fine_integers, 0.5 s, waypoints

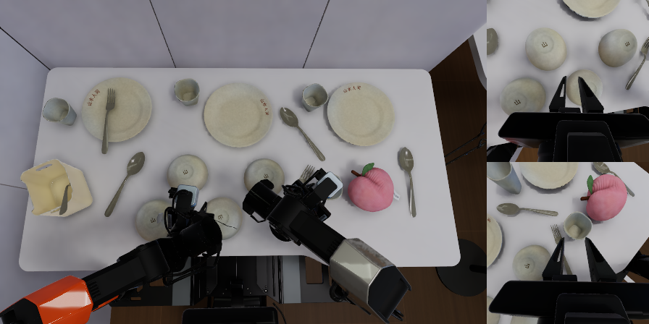R 250 -202 123, 45 -56 -70, -75 -66 4, 34. L 217 89 96, 60 -15 -79, -12 -99 10, 24. Camera 152 -2 850, 23 -2 -97, 1 -100 2
24954,-20169,12272,23871,-10473,9765,3376,21746,8889,9647,28482,-1320,9650,2355

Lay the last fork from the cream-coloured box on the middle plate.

21523,-15146,8076,26086,-7674,10712,3408,22010,29289,13394,30259,3454,5808,2383
